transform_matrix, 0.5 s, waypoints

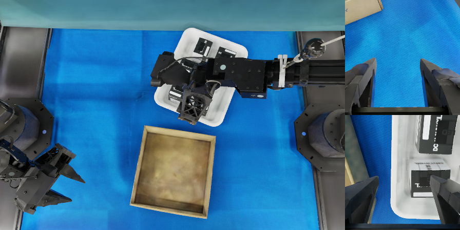R 71 -43 127, 7 16 -99, 94 -33 1, 55. L -165 241 142, -35 -57 -74, -86 52 0, 45. Camera -161 6 800, 28 0 -96, 2 -100 1
right matrix: 0.328 0.942 0.065 0.071 0.929 -0.334 0.156 -0.043 0.169 0.009 -0.986 0.127; gripper: 0.055
left matrix: -0.383 -0.856 -0.347 -0.165 -0.639 0.517 -0.570 0.241 0.667 0.003 -0.745 0.142; gripper: 0.045

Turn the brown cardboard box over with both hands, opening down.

right matrix: 0.160 0.980 0.120 -0.061 0.806 -0.200 0.558 -0.102 0.570 0.007 -0.821 0.140; gripper: 0.044
left matrix: -0.166 -0.983 -0.074 -0.099 -0.878 0.182 -0.443 0.138 0.449 -0.008 -0.893 0.107; gripper: 0.044
